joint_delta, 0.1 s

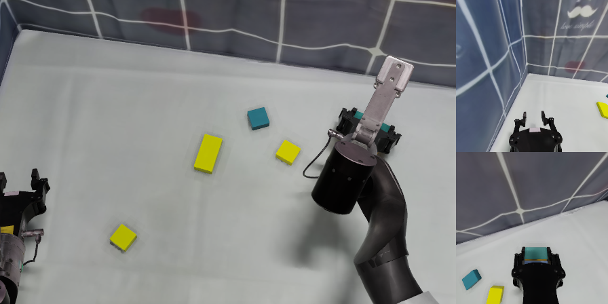R joints 34 4 -35 -67 60 30 -61, 610 -132 39, 67 -22 -71, -32 -95 -1, 59. L joints 30 29 -7 -121 -42 28 28, 406 383 89, 83 24 -50, 27 -96 0, 42. Camera 122 20 1068, 36 6 -93, 17 -99 0

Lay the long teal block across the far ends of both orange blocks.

R498500496500494494501511 L500500500500500500500499
